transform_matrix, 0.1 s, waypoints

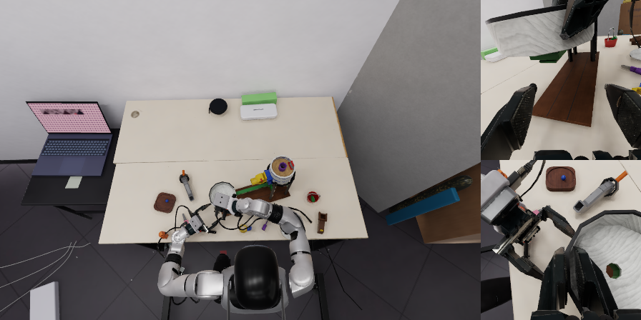R 283 144 141, 19 76 -62, 97 -24 1, 9. L 275 158 85, 59 -81 -1, -80 -58 -15, 70. Camera 20 39 1116, 44 0 -90, -2 -100 -1
right matrix: 0.143 0.971 0.193 0.283 0.608 -0.240 0.757 0.144 0.781 0.010 -0.624 0.141; gripper: 0.009
left matrix: -0.112 -0.801 0.588 0.275 -0.096 -0.580 -0.809 0.158 0.989 -0.147 -0.012 0.085; gripper: 0.070

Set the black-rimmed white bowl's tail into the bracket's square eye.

right matrix: 0.152 0.969 0.193 0.283 0.610 -0.246 0.754 0.144 0.778 0.003 -0.628 0.141; gripper: 0.031
left matrix: -0.115 -0.810 0.575 0.274 -0.117 -0.563 -0.818 0.160 0.986 -0.161 -0.030 0.085
